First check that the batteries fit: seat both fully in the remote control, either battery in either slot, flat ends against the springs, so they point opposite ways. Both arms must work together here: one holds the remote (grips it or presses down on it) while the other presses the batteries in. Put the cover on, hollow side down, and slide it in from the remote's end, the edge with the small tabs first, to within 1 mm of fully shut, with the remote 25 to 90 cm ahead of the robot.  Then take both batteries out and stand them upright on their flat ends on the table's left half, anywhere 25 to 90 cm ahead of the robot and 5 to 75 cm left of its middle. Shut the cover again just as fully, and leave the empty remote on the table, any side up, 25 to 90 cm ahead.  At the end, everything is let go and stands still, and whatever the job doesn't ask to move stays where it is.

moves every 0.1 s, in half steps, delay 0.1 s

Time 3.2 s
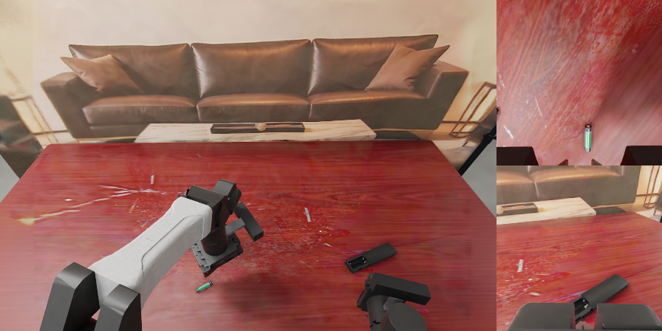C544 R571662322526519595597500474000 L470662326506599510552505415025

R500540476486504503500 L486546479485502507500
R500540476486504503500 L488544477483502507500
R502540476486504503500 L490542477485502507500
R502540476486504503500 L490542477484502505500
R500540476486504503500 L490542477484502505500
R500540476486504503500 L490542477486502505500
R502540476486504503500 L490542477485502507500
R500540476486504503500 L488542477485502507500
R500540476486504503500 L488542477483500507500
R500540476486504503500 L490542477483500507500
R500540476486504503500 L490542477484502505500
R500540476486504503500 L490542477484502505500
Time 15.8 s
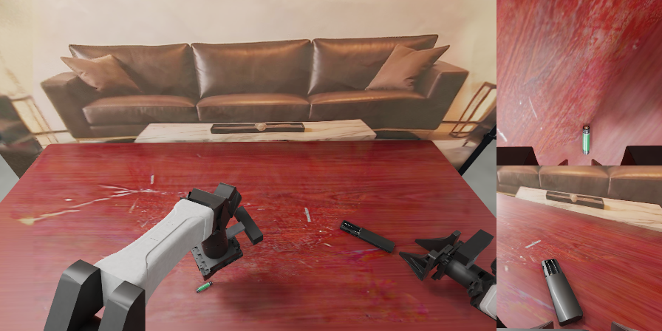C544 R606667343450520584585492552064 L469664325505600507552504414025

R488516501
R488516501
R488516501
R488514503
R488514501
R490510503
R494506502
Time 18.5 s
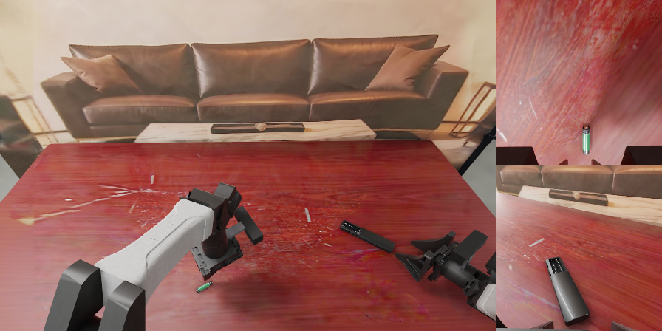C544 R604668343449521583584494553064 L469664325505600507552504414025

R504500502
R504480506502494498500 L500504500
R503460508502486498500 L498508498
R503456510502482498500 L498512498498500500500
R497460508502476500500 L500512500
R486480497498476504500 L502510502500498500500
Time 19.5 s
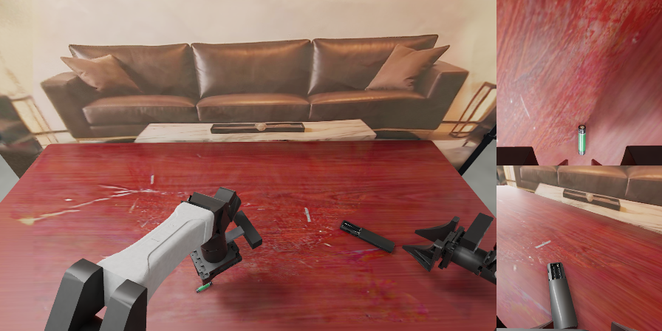C544 R607663346437525574575492566064 L469667323504600505552502415025

R481498486494480506500 L502518504498500500500
R479498484494480506500 L502516502
R477498484494482506500 L502518502
R475502482494482506500 L504514502
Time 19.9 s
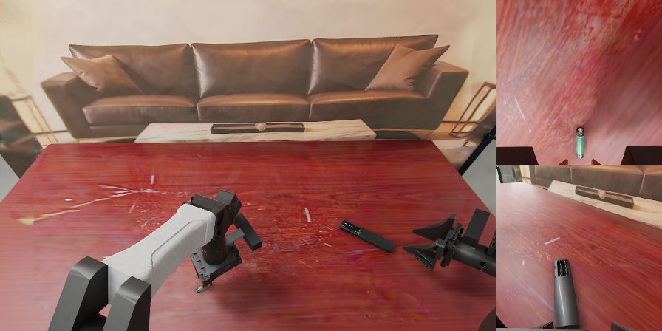C544 R607663347432526568569492572064 L468669322503600503552501415025

R477506484494484506500 L504510504
R483512487494488506500 L504506506
R483516483493494508500 L503504508
R487518483491498507500 L504504506
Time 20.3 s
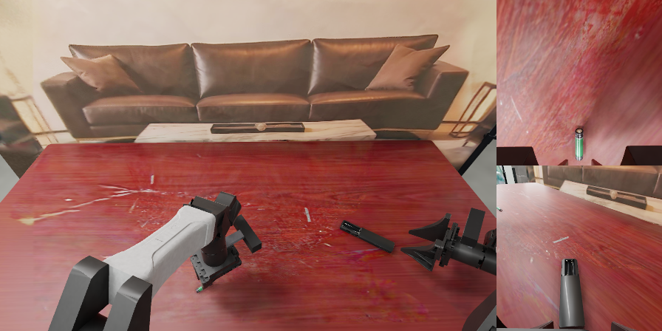C544 R605665346427526563564494577064 L468670322503600503552501415025

R493512489496498504500 L504504506
R496516494 L504504506
R498522494496500502500 L504504506
R500522498 L504504506
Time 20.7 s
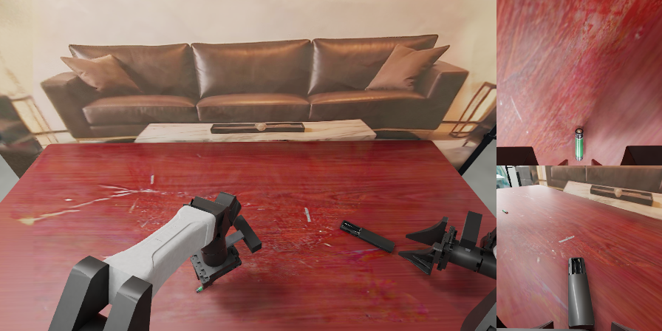C544 R603667344425526561563498578064 L468670322503600503552501415025

R502516498 L504504506
R504512500 L504504506
R506506502 L504502504
R506506502
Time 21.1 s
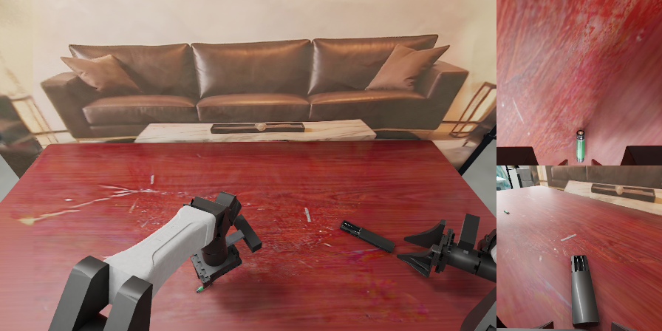C544 R603668344425526561563500578064 L468670322503600504552501415025

R506506502
R506506502
R506506502
R506506502
R506506502
R506506502
R506506502
R506506502
R506506502
R497494516506500496500 L516496505500502500500
R488482529510502495500 L529496508498504500500
R483486535510500495500 L533500509
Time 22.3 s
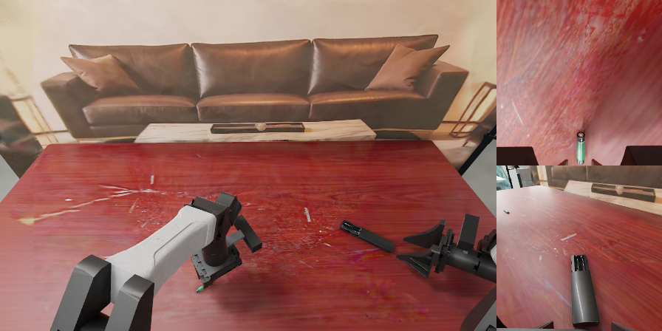C544 R602669344425526560563501578064 L469670323503600504552501415025

R485478539513502493500 L534502503
R497462544519502489500 L519516489494502502500
R499462538519504491500 L507526485494500504500
R505462537519504491500 L497528488496498504500
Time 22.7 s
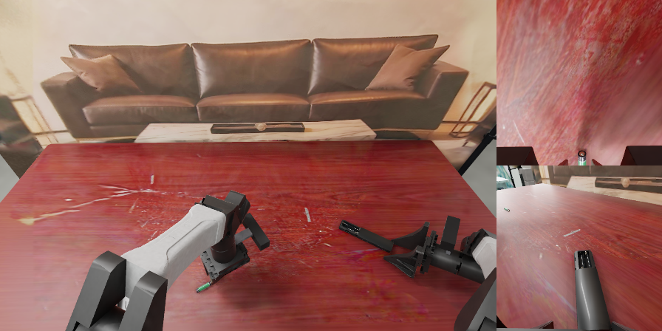C544 R596675346423526559562503579064 L473672326504600504550502414025

R501464534517502491500 L491526491
R499468534515502491500 L492526493
R496472530513500493500 L494526494
R496488522509500493500 L497526492496498500500
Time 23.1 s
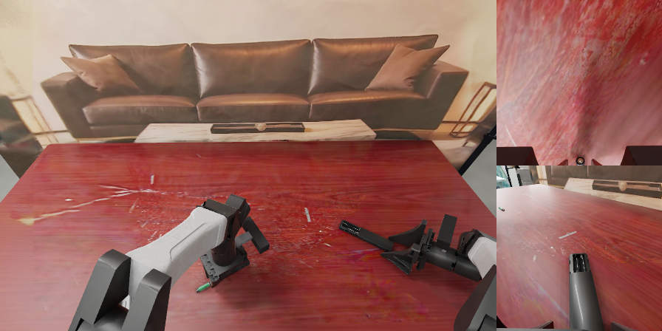C544 R596675349424525561562500578064 L473675325503600503551501414025

R501502516504500494500 L497524490
R503512508 L497522488494498500500
R506518504498502496500 L497520488494498502500
R506518502 L497520488
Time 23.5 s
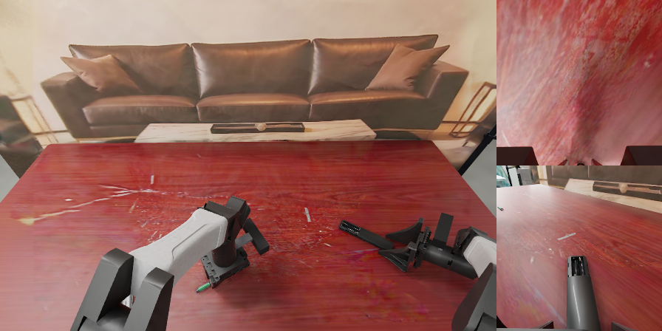C544 R595675350424524561562498578064 L473677325503600503551501414025

R506518502498502494500 L497520488494498502500
R506518502500502494500 L497520488494498502500
R506516502498502494500 L497514490
R506514500499502492500 L495508490496498502500
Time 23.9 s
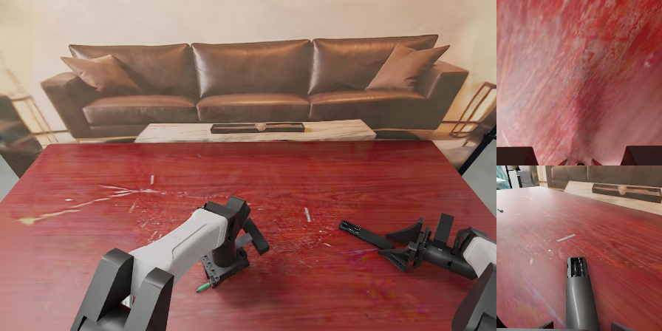C544 R595675351424522561562498578064 L473677325503600503551501414025

R506514500497502492500 L495502492
R506512500497502492500 L495498492498498502500
R506512500495502490460 L495498492498498502475
R508512501495502490460 L495498492498498502475
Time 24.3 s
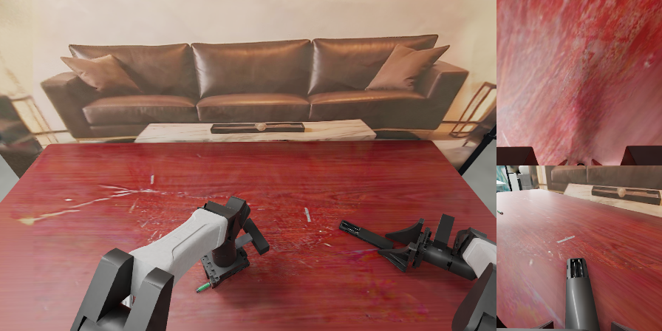C544 R594675351424521561563498578058 L473677325503600503551501414019

R508508499495502490469 L497498492498498502488
R508502499493502489487 L497498492498500500493
R508502499493502489488 L497498492498500500493
R508502499495500488488 L497498492498500500493
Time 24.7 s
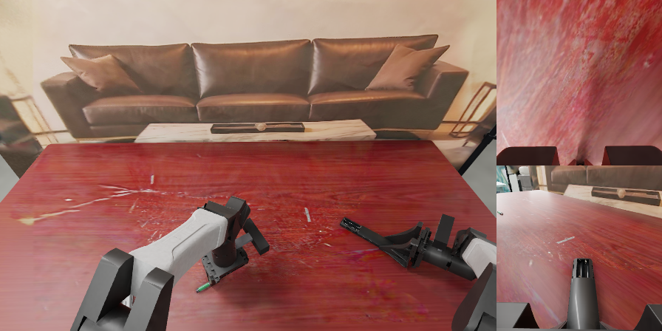C544 R594675351424520562563498578034 L473677325504600503551501414008

R508502499493500489490 L495498492
R508502499493502489490 L495498492
R508502499493502489490 L494498494
R508504499495502490490 L494498494
R508504499495502490490 L494498494
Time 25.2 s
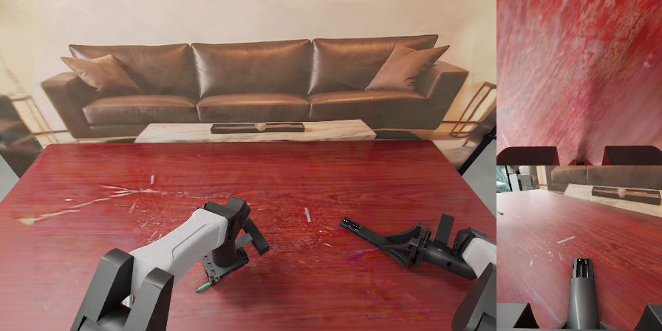C544 R594675351424521561562499578034 L473677325504600503551501414008

R508504499495502490490 L494498494
R508504499495502490490 L494498494
R508504499495502490490 L494498494
R508502499495502490490 L494498494
R508504499495502490490 L494498494
R508504499495502490490 L494498494
R508502499495502490490 L494498494
R508502499495502490490 L496498494
R508504499495502490490 L496498494
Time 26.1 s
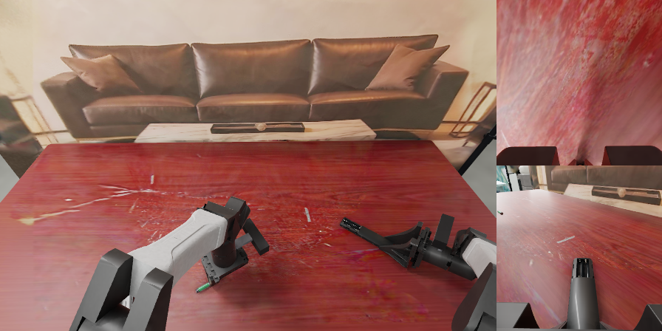C544 R594675351424521561562499578034 L473677325504600503551501414008

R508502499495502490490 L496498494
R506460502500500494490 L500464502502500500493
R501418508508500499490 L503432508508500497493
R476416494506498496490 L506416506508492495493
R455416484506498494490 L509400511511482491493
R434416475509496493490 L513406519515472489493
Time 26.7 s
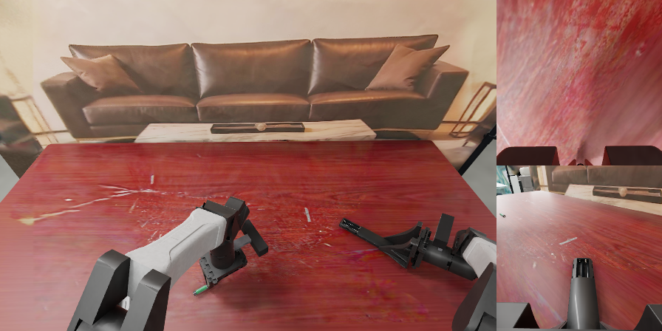C544 R592674349423521560562502578034 L472674323502600501551499414008

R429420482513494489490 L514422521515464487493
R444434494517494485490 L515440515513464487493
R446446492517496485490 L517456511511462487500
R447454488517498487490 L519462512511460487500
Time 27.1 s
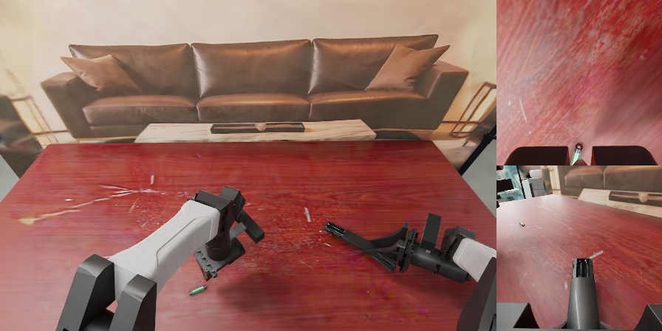C544 R578667343420521556558504581034 L471668323504600504563501423000

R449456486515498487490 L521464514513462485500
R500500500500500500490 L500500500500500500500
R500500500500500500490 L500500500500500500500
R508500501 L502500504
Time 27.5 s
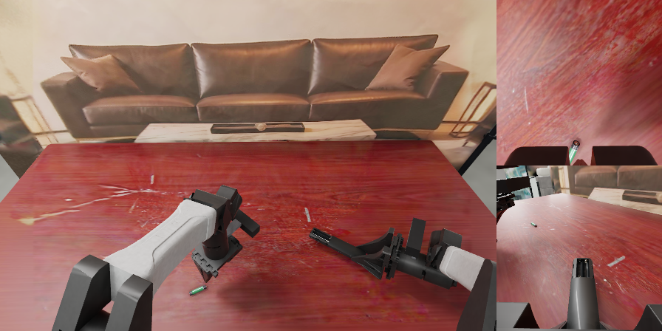C544 R569667339418522553555504583034 L471667321504600504572500431000

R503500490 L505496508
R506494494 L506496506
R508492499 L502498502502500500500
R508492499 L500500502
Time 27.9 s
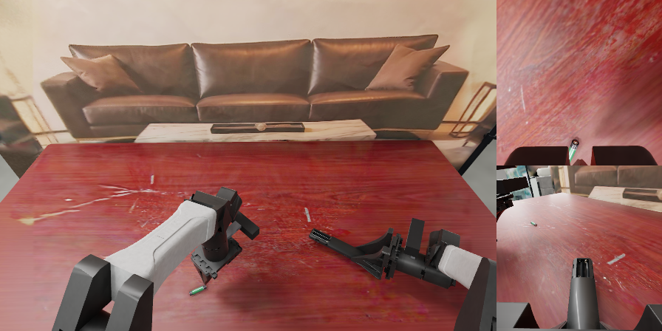C544 R569668339418522553555506583034 L470668321503600503572500430000

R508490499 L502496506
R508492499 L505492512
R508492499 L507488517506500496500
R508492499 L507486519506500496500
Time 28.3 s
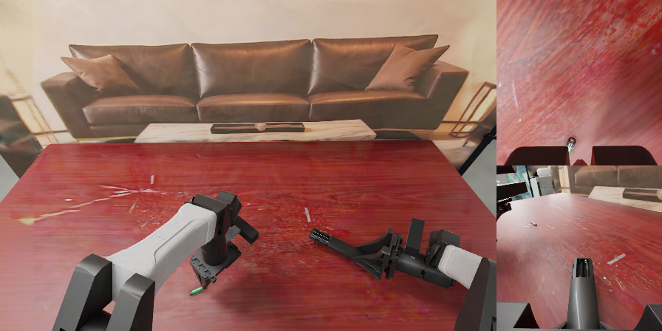C544 R569668338418522553555506583034 L469669319502600501572499430000

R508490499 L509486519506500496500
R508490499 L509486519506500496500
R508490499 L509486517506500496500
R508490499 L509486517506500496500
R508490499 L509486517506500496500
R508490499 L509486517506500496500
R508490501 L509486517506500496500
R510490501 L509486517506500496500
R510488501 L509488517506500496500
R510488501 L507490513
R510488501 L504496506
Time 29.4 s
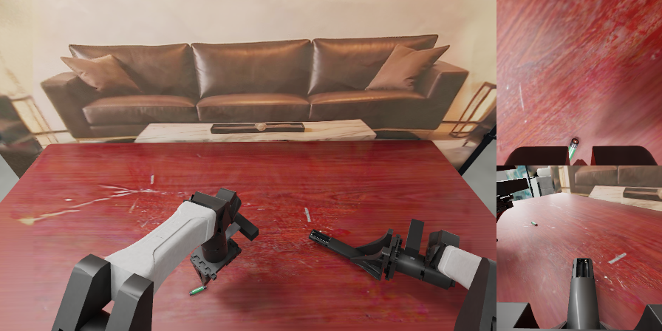C544 R568669338418522553555506583033 L470668321503600503572500430000

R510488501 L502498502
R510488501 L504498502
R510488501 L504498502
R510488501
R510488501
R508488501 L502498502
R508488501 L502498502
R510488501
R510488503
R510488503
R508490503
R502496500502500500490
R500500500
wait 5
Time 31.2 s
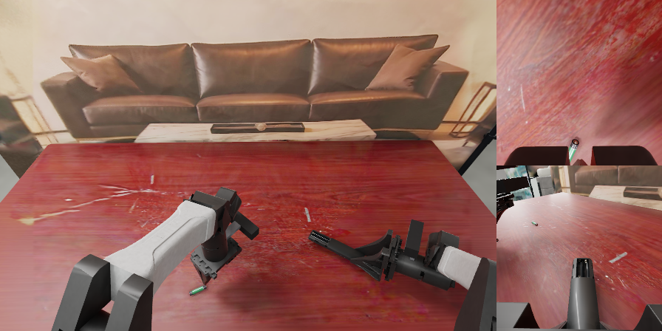C544 R568669338418522553555507583033 L470668321504600503572499430000

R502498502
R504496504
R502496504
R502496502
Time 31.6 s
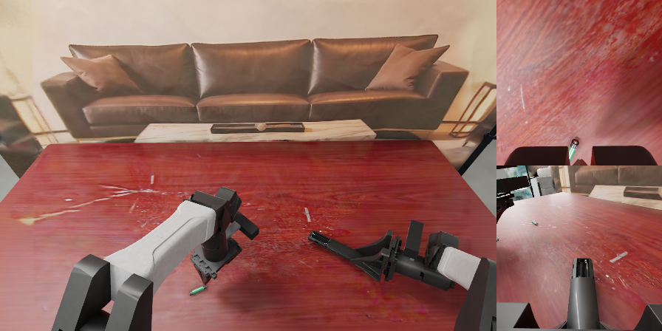C544 R568669338418522553555507583033 L470668321504600503572499430000

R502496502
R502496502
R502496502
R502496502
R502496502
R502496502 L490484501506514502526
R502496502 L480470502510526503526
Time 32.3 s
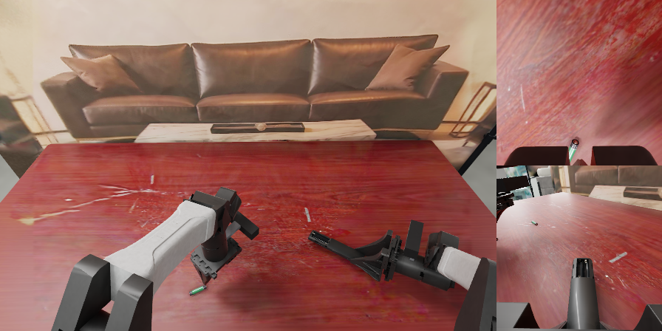C544 R568669338418522553555506583033 L470668321504600503572499430002

R502496502 L472468500512538505522
R502496502 L464474493510544507500
R502496502 L461490487505546508500
R502496502 L461504487501544510500
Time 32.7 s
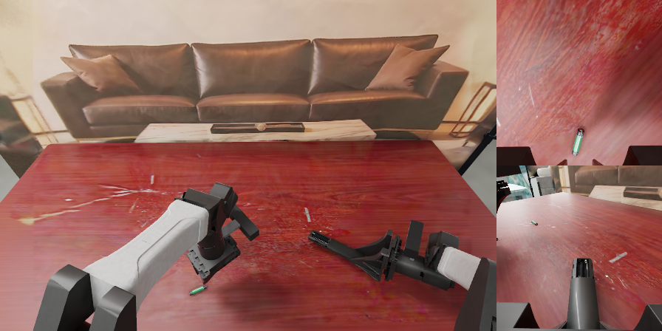C544 R568669338418522553555506583033 L468662322506600508560503420027

R502496502 L469522488497532508500
R502496502 L481532492495522508500
R502496502 L488536495496512506500
R502496502 L492536493494508506500
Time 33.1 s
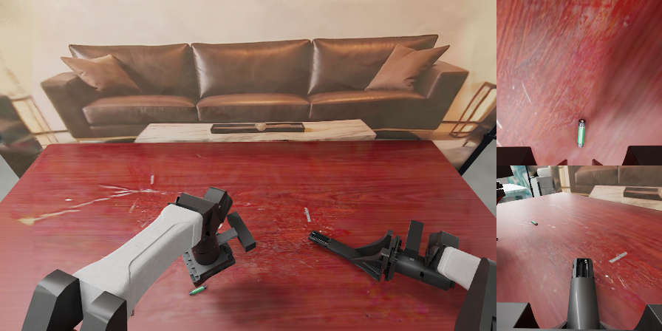C544 R568669338418522553555506583033 L465663321506600506548503412026

R502496502 L493542491494506506500
R502496502 L493544487492504505500
L491548487489502507500
L491550487489502507500
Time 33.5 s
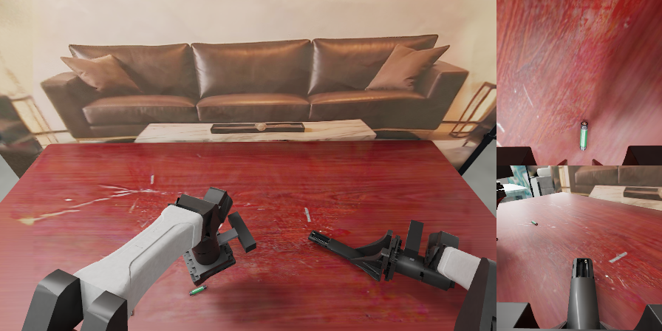C544 R568669338418522553555506583033 L465663321506600507547504412026

R502496502 L491554487489502507500
L491554485489502507500
L491554483487502507500
L489550483487502507500
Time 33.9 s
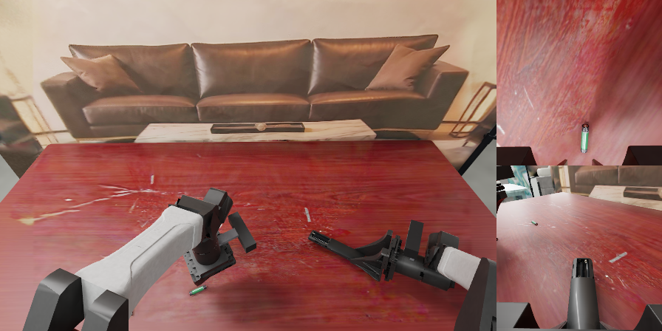C544 R568669338418522553555506583033 L466664322506599508547504412026

L491548483487502507500
L491546483489502507500
L491544483489502507500
L489544483489502507500
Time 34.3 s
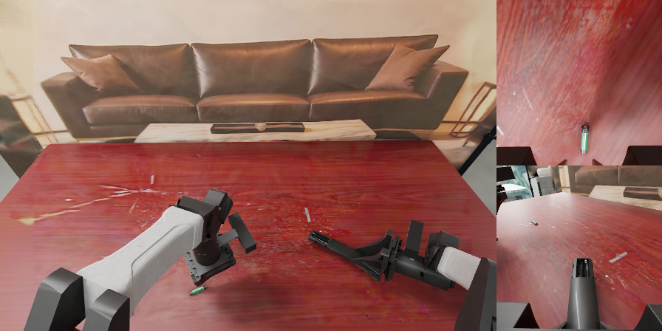C544 R568669338418522553555506583033 L466665322506600508547504412026

L489544483487502507500
L489544483487502507500
L489544483487502507500
L489544483487502507500
L489544483487502507500
L491538483489502507500
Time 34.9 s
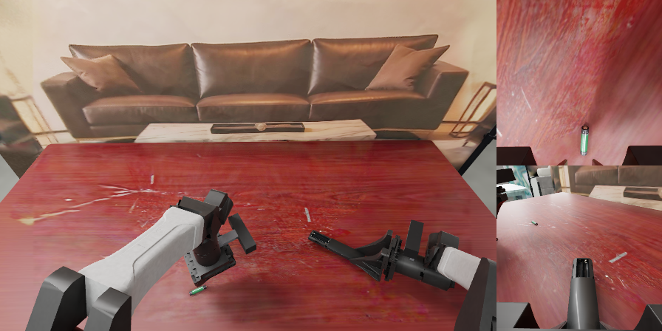C544 R568669338418522553555506583033 L465666322506600506547503412026

L493524489494502506500
L496506498
hold
L500498504
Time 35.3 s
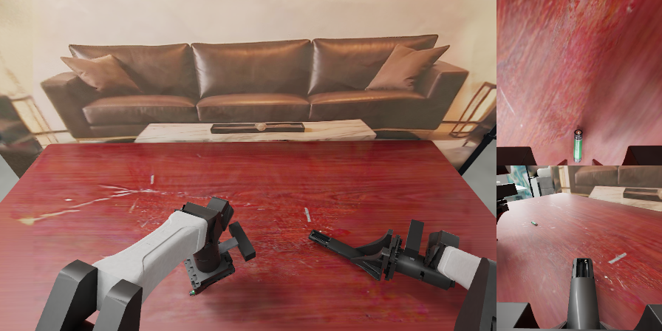C544 R568669338418522553555506583033 L464671319504600502546500411026

L500498502
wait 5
L500496502
L500496502
L500496502
L519494516506506498500
L538494527508510499500
L542498529508512499500
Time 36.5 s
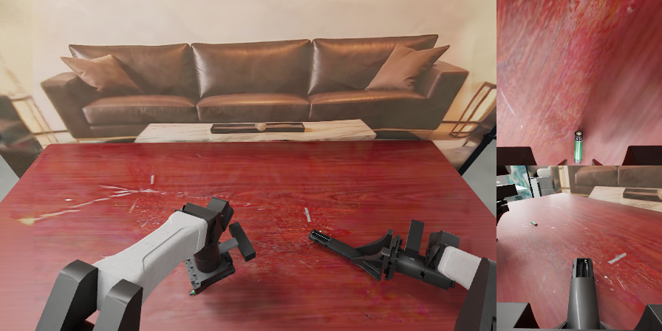C544 R568669338418522553555506583033 L465671320504600502546500411026

L546504532506512498500
L529516512502508500500
L514524499498506502500
L506518496
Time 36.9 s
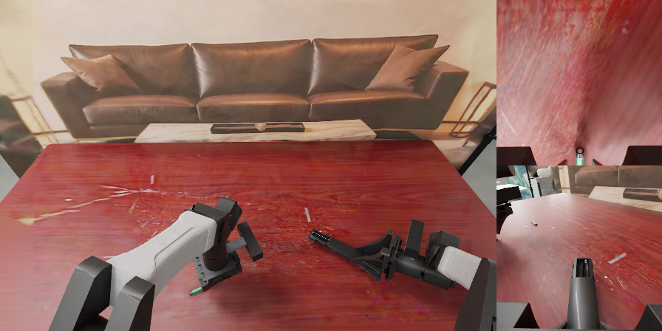C544 R568669338418522553555506583033 L469673322504600503542501409026

L500520498498502502500
L494522500498498502500
L496524502
L498526500
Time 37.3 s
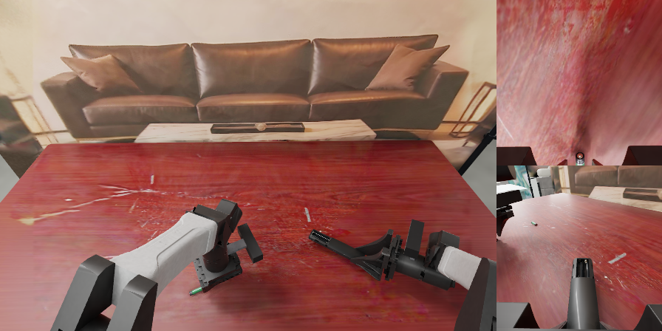C544 R568669338418522553555506583033 L469675322504600503541501409026

L500526498496500502500
L500526496
L500522496
L500520496
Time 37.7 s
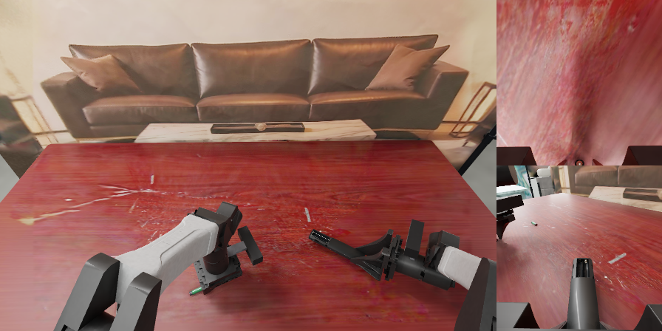C544 R568669338418522553555506583033 L469677322504600502541500409026

L500520496496498502500
L500510498
L500498500500500502500
L500500500500500502474
L500500500500498502474
L500500502500498502487
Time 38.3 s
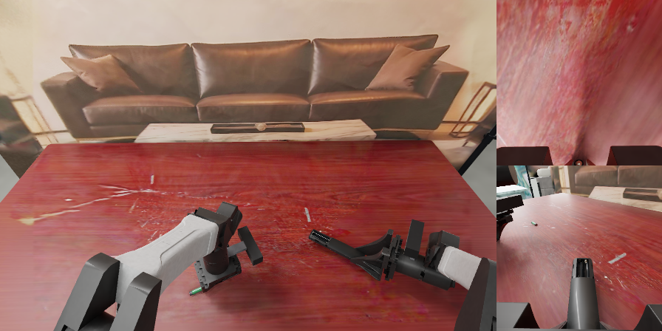C544 R568669338418522553555506583033 L469677322504600502541500409008

L500500502500500502493
L500500502500500502493
L500500502500500502493
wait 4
R477476492502498498490 L502464504504500498493
R455450484508496495490 L503430508508500497493
R430448472509494493490 L506418506508492495493
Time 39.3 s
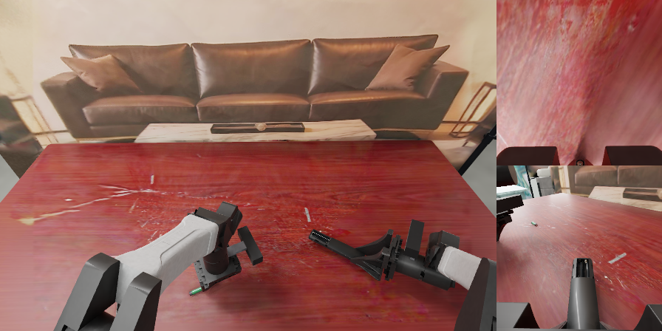C544 R568668337418522553556507583033 L469676322504600502541500409008

R414450471513494491490 L506412502506484494493
R421466484513492491490 L504418496507480492493
R423484484511494491490 L505426490505470492493
R427494484509496491490 L503432488505460488493
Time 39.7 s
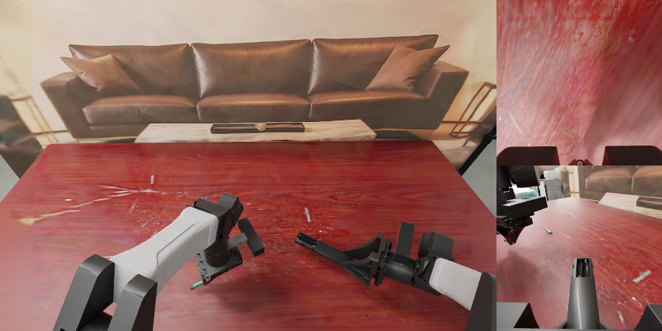C544 R556662332416521551552504585033 L470671323504600503545501411008

R435494483507498490490 L503438492505462488493
R431490485509498489490 L506440500509458487493
R431488489511500487490 L511438509513456483493
R437492485511502489490 L515440511515458483493
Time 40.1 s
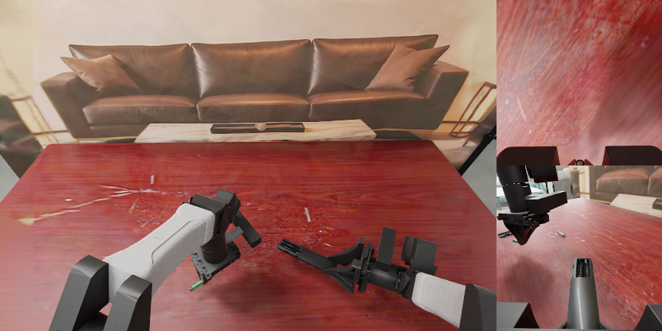C544 R545662327414520547549503587033 L469669323504600504559501419008

R433494485511502489490 L514446503513456483493
R431494487511504489490 L514452497511454483493
R437494487511504489490 L512456495509458485493
R431492487511504491490 L514458497511456483493
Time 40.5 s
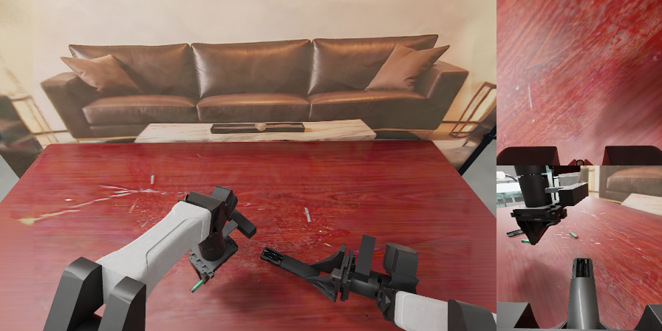C544 R533662322413522544546501589033 L469667322505600507573501432008

R431494487513506491490 L514460497511454483493
R437494487511506493490 L514462497511456483493
R433496485511506493490 L514460501513454485493
R431494487513506493490 L512460503515454485493
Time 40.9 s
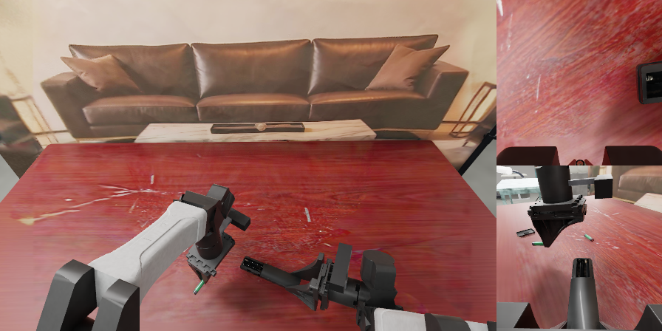C544 R521663317412523541542500591033 L469666321505599510584501446008

R437494487512508495490 L510462503515458487493
R437506483510508495490 L508462503515456487493
R439516483508508495490 L510462505515452487493
R449522486506508494490 L508462505515456487493
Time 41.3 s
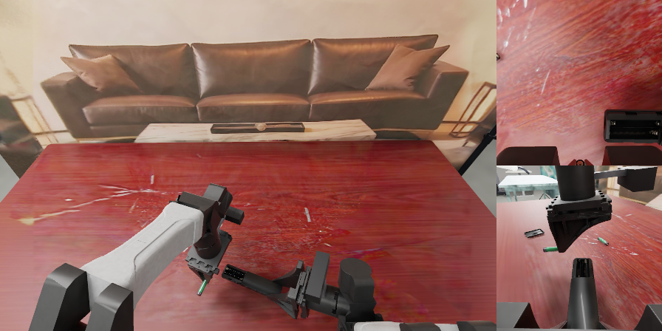C544 R510665313411524539540497592033 L471665320506599513593499463008

R449530486504510496490 L508460507517452489493
R453540486500512498490 L508460507517446489493
R467546485498512498490 L514460505519442489493
R483546491496512498490 L520460502519442489493
